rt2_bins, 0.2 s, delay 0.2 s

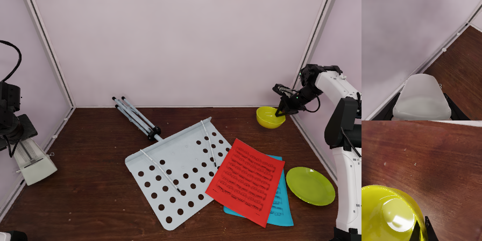R 542 -416 116, 29 37 -88, 34 -90 -27, 6. L 321 523 201, 50 49 -72, 70 -72 -1, 57. Camera -163 0 661, 77 0 -63, 0 -100 0

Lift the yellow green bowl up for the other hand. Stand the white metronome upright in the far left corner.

0 120 135 149 120 121 132 255 146 121 128 128 128 121 119
